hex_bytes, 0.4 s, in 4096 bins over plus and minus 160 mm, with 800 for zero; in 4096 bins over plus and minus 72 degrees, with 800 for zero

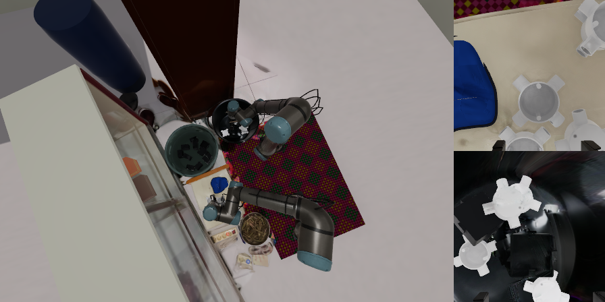R 38 1245 519, 1 100 0, -15 0 -99, 87. L -87 1143 -118, 2 100 4, 24 4 -97, 66. Camera 1459, -1 98 22, 100 1 0

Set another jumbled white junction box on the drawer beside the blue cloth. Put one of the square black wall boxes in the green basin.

8018068028008008000098038048048008008003F1
